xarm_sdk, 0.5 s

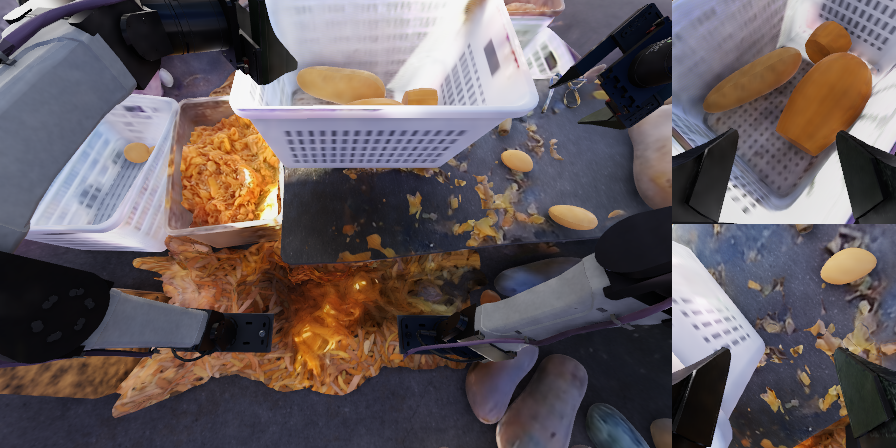R 438 -451 248, 61 -17 -77, -61 -72 -32, 87. L 480 107 308, 61 -74 -28, -77 -64 0, 86. Camera 74 1 564, 32 0 -95, 1 -100 0
right.set_servo_cartesian([438.0, -450.8, 248.2, -157.3, -33.1, -53.2])
right.set_gripper_position(850)
left.set_servo_cartesian([480.2, 107.3, 308.0, -179.9, -73.6, -50.5])
left.set_gripper_position(845)

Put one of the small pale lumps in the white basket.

right.set_servo_cartesian([394.0, -500.6, 213.6, -163.1, -28.1, -67.8])
left.set_servo_cartesian([467.0, 107.7, 325.9, -187.2, -77.0, -44.6])
left.set_gripper_position(850)
